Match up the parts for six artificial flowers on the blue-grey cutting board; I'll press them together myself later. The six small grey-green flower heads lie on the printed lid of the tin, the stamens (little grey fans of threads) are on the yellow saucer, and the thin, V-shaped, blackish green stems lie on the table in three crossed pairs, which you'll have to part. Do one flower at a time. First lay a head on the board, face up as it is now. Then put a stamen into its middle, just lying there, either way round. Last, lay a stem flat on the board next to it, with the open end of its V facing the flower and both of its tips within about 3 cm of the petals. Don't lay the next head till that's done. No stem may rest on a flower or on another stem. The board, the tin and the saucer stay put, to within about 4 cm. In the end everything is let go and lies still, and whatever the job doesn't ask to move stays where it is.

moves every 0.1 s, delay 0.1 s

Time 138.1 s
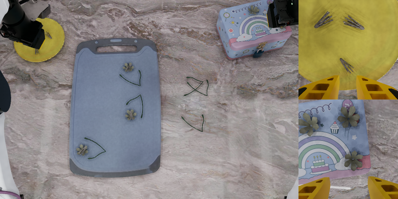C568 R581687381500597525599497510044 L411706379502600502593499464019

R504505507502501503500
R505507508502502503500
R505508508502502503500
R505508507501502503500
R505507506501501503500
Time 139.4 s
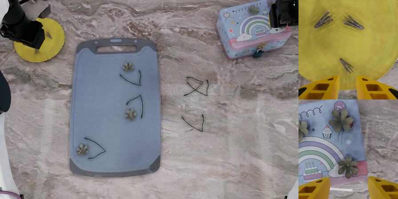C568 R583690383499597526600499508044 L411706379502600502593499464019

R498498502
R499498501
R499498501
R499498501
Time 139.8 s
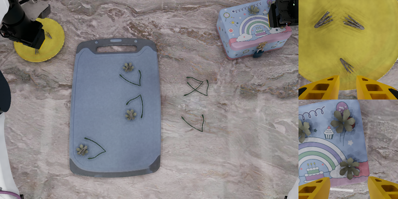C568 R583690383498597526600500508044 L411706379502600502593499464019

R499498501
R499498501
R499498501
R499498501
R500503502 L500500501500497500500
R500508504 L500500501501494500500
R501514506 L499500501501488500500
R500520505 L499500501501482500500
R500521503 L498498507504476500500
R500519501 L498497511505473500500
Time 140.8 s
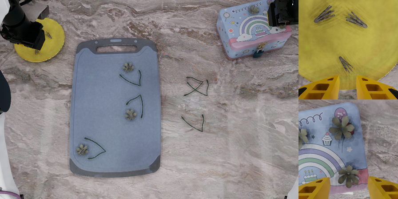C568 R583692385498596528600500508044 L411707378502600500596498473019

R500515499 L497502512506473500500
R500512498 L498506513507475500500
R500511496 L498507512506480500500
R500510495497500500500 L498505512506486500500
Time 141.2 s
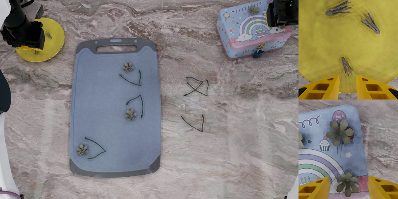C568 R583694387498596529600500508044 L411709377501600500600499495019

R500510495497500500500 L498502513506490500500
R500511494497500500500 L499505510505492500500
R500510495497500500500 L499506509504494500500
R500506497 L499508508504494500500
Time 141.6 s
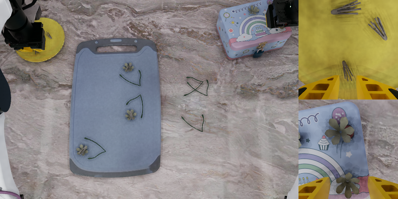C568 R583696386498596527600500508044 L411711377501600500600499504019

L499505509504495500500
L499504509504496501500
R500498500 L499501510505497501500
R500498500 L499501510505498501500
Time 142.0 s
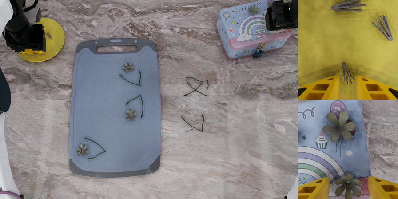C568 R583697385498597526600500508044 L411713377501600500600499507019

R500498500 L498500509504498500500
R501498500 L498498511505498500500
R501498500 L499498510504498500500
R500498500 L500498508503499500500
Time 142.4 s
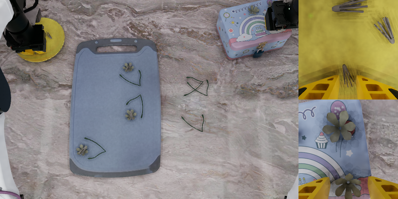C568 R583697385498597526600500508044 L411713377501600501600499508019

R500498500 L500498505
R500498500 L500498504
R501498500 L500498503
R501498500 L500498503
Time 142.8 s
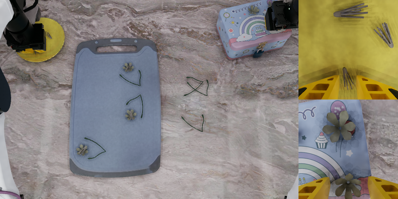C568 R583697385498597526600500508044 L411713378501600502600499508019

R500498500
R500498500
L500503498
R501498500 L500503498
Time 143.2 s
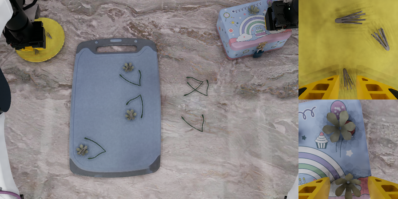C568 R583697386498596526600500508044 L410712379501600504600499508019

L500503499
L501503498
L501503499
L500502499
L500502499
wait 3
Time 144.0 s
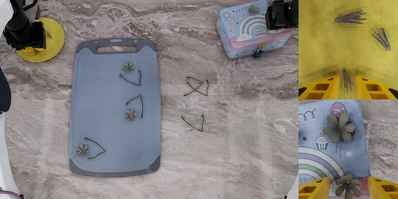C568 R583697386498596526600500508044 L410713379501600503600499508019

hold
R500500499500500500495 L500504498
R500500499500500500495 L500508496499500500500
R500500499500500500492 L500508495
R500500499500500500492 L500507495
R500500499500500500492 L500505496
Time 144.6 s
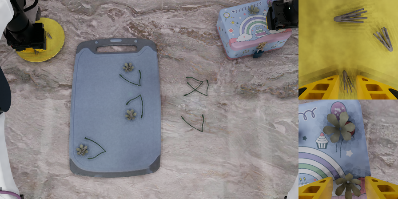C568 R583697386498596526600500508035 L410714379501600503600499508019

R500500499500500500492 L501505495
R500500499500500500492 L501505495
R500500499500500500492 L500505495
R500492497500500500495 L500503496498500500495
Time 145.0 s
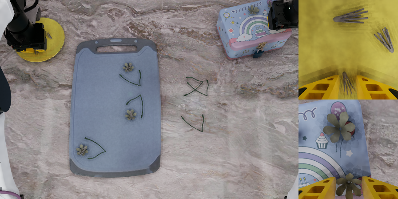C568 R583697386498596526600500508030 L410714379501600503600499508019

R500484494500500500495 L500503496498500500495
R499471489500500500506 L501503496498500500492
R499456486 L500503497498500500493
R499455488 L500503497499500500495
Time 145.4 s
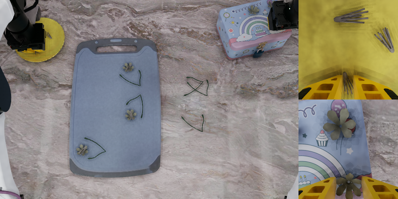C568 R583696384497597524600501508029 L410714379501600503600499508010

R500451490504500500500 L500503497499500500495
R500453491504500500500 L500503497499500500495
R500464493503500500500 L501503497499500500495
R500472494 L501503497499500500506
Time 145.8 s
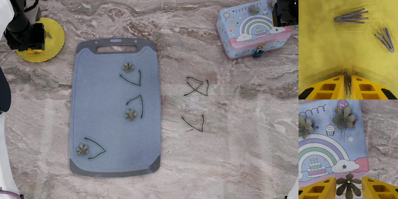C568 R582688382497597524600501508029 L410714379501600503600499508008

R500479495 L501493495
R500480497 L500484494
R500480499504500500500 L500473492
R501480499504500499500 L501464491
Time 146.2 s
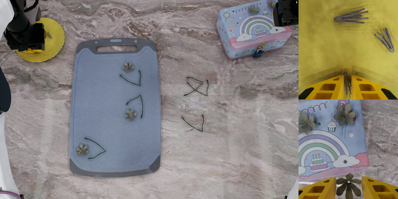C568 R582687380497597523600501508029 L410714379501600504600499508008

R501481500504500499500 L501457490
R501485501503500500500 L501452491
R500493501 L501450496
L501450499504500500500
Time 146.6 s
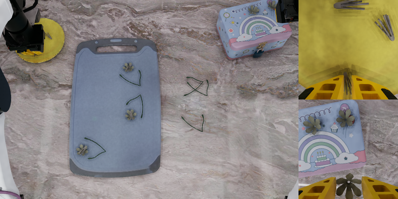C568 R582681381498596526600500508029 L411712376501600498600499509008

R501505499 L500450500505500500500
R501505499 L500451501506500501500
R500505500 L501453500505500501500
R501505500 L501452500505500501500
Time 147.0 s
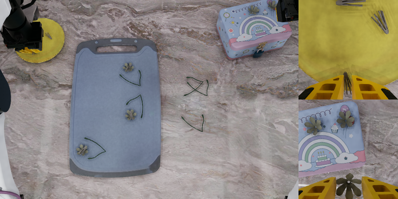C568 R582680380498596527600500508029 L411709375501600497600499509008

R501504500 L500452501506500500500
R501504500 L499457500506500500500
R500504500 L500461499505500500500
R500504500 L501462500506500501500
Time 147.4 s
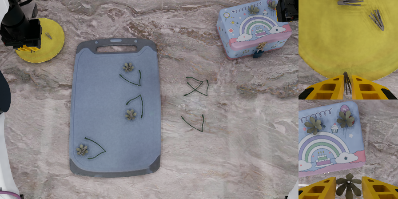C568 R582680380498596527600500508029 L411706375501600497600499509008

R501504500 L501461501506501501500
R500504500 L500462502507500501500
R500504500 L500462502507500501500
R500504500 L500465503507500501500
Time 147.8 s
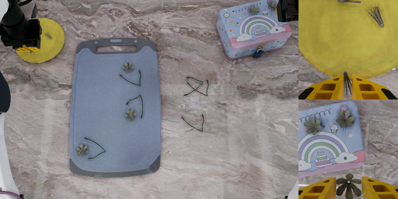C568 R582680380498596527600500508029 L411704375501600497600499509008

R500504500 L500474503505500500500
R499504500 L499488501
R499504500 L500502499
R499504500 L501508497
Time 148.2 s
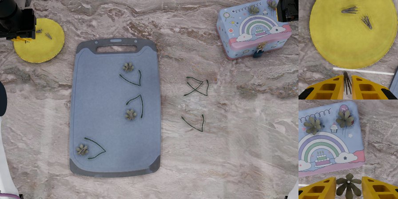C568 R583680380498596527600500508029 L411694376501600504600499508008

R499504500 L501508499
R500504500 L500508499
R499504500 L500507499
R499503500 L500507499
R500503500 L500507499
R500503500 L500507499
R500503500 L500507499
R500503500 L500506499
R500503500 L500505500
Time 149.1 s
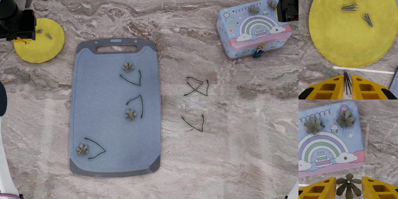C568 R582680380498596527600500508029 L411694375501600503600499508008

R500503500 L500505501
R500502500 L500504501
L500504501
L500504501
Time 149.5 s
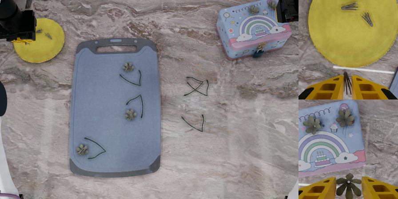C568 R582681380497597526600501508029 L411695375501600503600499508008

L500503501
hold
hold
hold
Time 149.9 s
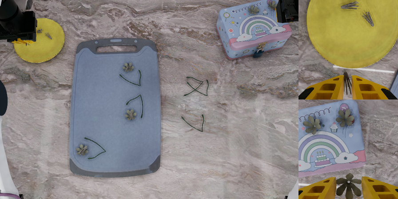C568 R582681380497597526600501508029 L411696375501600502600499509008

hold
R490500499501498500500
R480499498502496500500
R466496497504494500500
R456485500508493500500
R453473503512493500500
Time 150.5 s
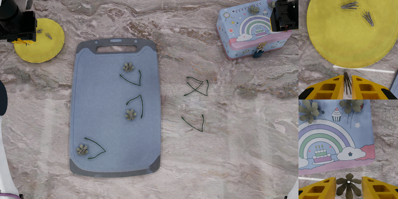C568 R579689377496598518599502510029 L411696375501600502600499509008

R453463504515493500500
R455459504517494500500
R455462503516495501500
R467466505514497501500
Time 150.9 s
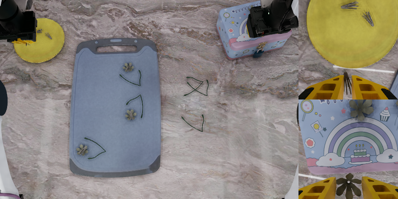C568 R564689375494598521598502519029 L411696375501600502600499509008

R466469505513497501500
R464470503513496501500
R457469500513495501500
R465467502513496501500
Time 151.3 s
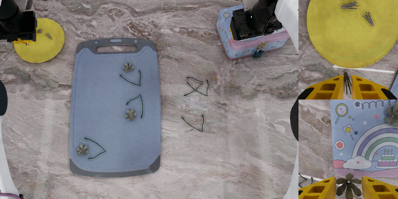C568 R554689374492597523597503525029 L411696375501600502600499509008

R464467503514496501500
R464469503514497502500
R458471501514496502500
R467470503514497502500
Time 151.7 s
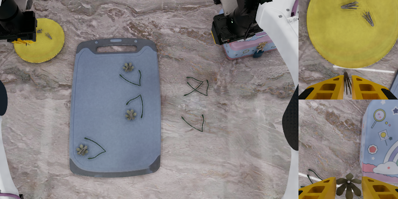C568 R542689372489596525595503531029 L411696375501600502600499509008

R464471503514497502500
R464472503514497502500
R458474503515496503500
R468473504514497502500
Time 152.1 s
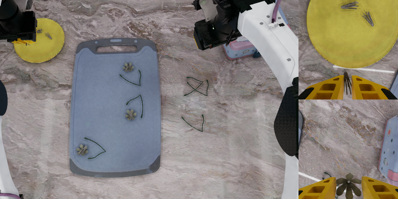C568 R531690370486595526593504537029 L411696375501600502600499509008

R466474504514497502500
R465474506514498503500
R459477505515497503500
R467478504513498502500
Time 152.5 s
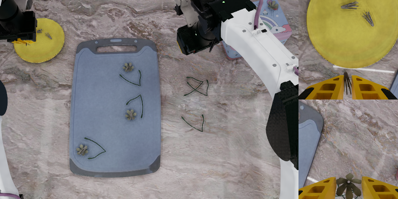C568 R520691369482594529590504543029 L411696375501600502600499509008

R465482504512497502500
R464484505512497503500
R458488505512497503500
R465489506511498502500
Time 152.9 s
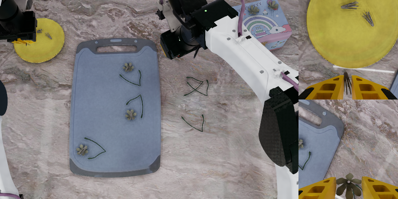C568 R510690367478592532587504549029 L411696375501600502600499509008

R463494505510498502500
R461496507510498502500
R455496508510497503500
R462491509510498503500
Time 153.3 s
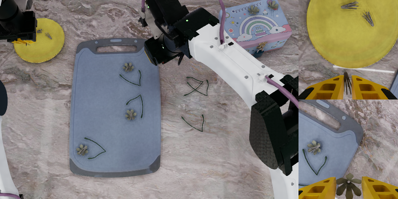C568 R500694364476592532584503554029 L411696375501600502600499509008

R459486510512497504500
R457483511513497505500
R449484511513496506500
R458485510512498505500
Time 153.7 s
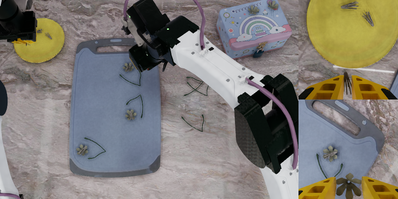C568 R489697363473591532581503559029 L411696375501600502600499509008

R457487508511497505500
R457487509511498505500
R449487510512497506500
R459486509511498506500
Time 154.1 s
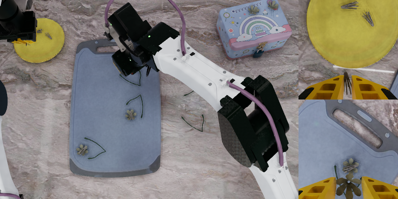C568 R478699362470589533577503563029 L411696375501600502600499509008

R459491508511497506500
R458494510511497506500
R452498513511496507500
R453506513511495507500
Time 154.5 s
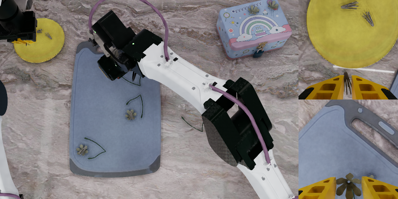C568 R469703361466588533574503567029 L411696375501600502600499509008

R457511513511494507500
R466507515510495507500
R472499517510496507500
R475491517510498507500
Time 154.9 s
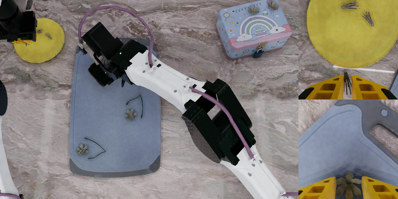C568 R461713363464587533571503570029 L411696375501600502600499509008

R478495514509498506500
R481494511508498505500
R484494508507498503500
R486495506506499503500
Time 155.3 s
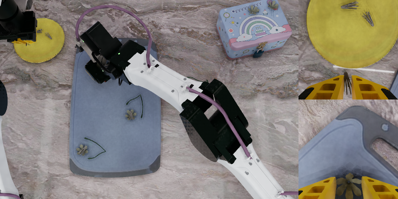C568 R458714365461585536571502571029 L411696375501600502600499509008

R487495506505499502500
R488495505505499502500
R488495505505499502500
R490495502504499502516
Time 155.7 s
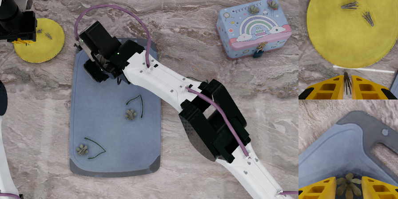C568 R457714366460584537570502571029 L411696375501600502600499509008

R492495501503499501516
R496487499503499501510
R502477498
R512465499502504500500
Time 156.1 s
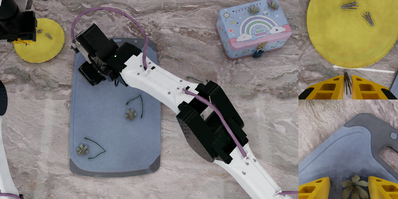C568 R455714365459583537569502572044 L411696375501600502600499509008

R521453498501507500500
R526444497501509500500
R535437499501510500500 L505500499500502500500
R542435504501512501500 L510500498
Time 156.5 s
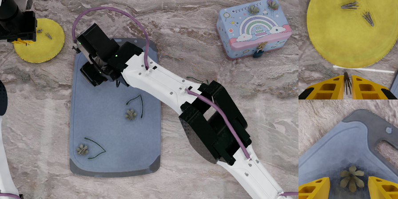C568 R457711364461584538570501571044 L411696375501600502600499509008

R549440504499513500500 L514500497500504500500
R544455506499512500500 L512498498501503500500
R550465510498513499500 L520494498502505500500
R554472510498513498500 L526491497503507501500
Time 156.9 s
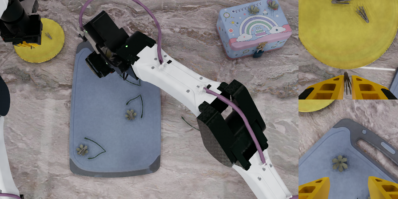C568 R464699365462583541574501567044 L414699374501600499600499506008

R560472510497513498500 L533488496503509500500
R549469508498511499500 L526482498505507500500
R548464509500511500500 L528477499506507500500
R549463508500511500500 L530475498507508500500
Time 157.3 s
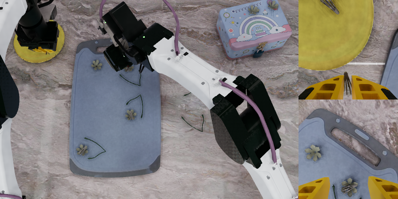C568 R476699368468585541579500561044 L424702372501600496600499497008

R556465507499512500500 L536476497507509500500
R548467506499511500500 L528477497506507500500
R550468506499511500500 L531478497506508500500
R550469505498511500500 L531479497506508499500
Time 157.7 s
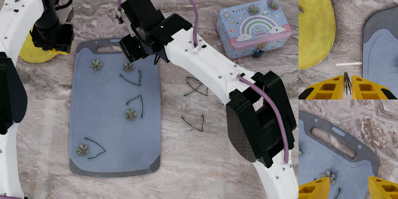C568 R487695372472586543584500555044 L435702370501600497599499488008

R556469504498511499500 L535480495505509499500
R547471502498510500500 L525479497506506499500
R548470501498510500500 L527481497506507499500
R549470500498509500500 L527484497505507499500
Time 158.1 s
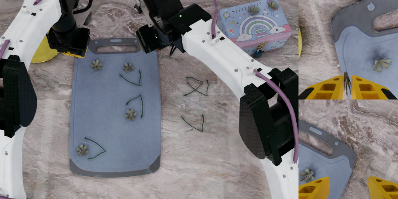C568 R498693377476587544588500548044 L444702368501600497598499480008

R554470500497510499500 L530486498505508499500
R547471498498509500500 L522486499505506499500
R547470498498508500500 L516490501505505499500
R546469498498508500500 L508495502505504499500
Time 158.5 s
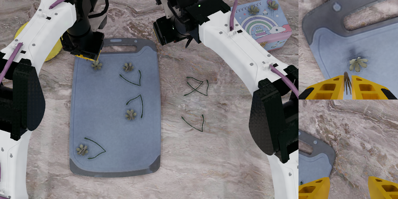C568 R510691380481588544592500540044 L453703366501600498596498472008

R552467499498509500500 L505499502504504499500
R543467498499507501500 L503496502504503499500
R543463500500507501500 L502490504504503499500
R542460501501507502500 L501488504504502499500
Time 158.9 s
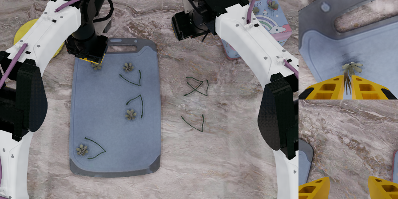C568 R522692382486590542595499533044 L454706366501600498596498471008

R547458504501508502500 L501487503504502499500
R540461501501507502500 L500487503504502499500
R541465500500507502500 L500487503503502500500
R541471499499506501500 L500487502503502500500
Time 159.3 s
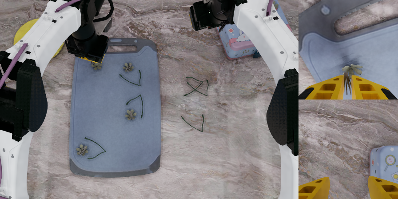C568 R533688386490590543597499525044 L454706366501600499595498470008

R545474500499507501500 L500487502503501500500
R538477498499506502500 L500488502
R540484498497506502500 L500490501
R540488498496506502500 L500495500
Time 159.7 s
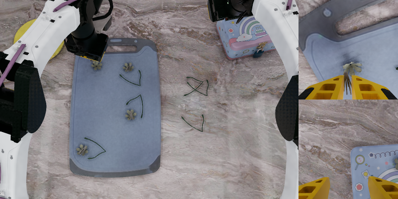C568 R545684389493589544598498518044 L455703367502600501595499469008

R544490502496507502500
R536496499495506501500
R532507497494506501500
R526512495493505501500
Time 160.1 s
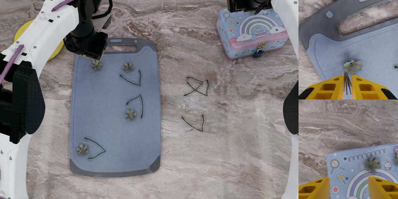C568 R556682393496589545599498512044 L454702367502600502595499469008

R524511497494504502500
R525508498495505502500
R524504498496505502500
R518499496497504502500
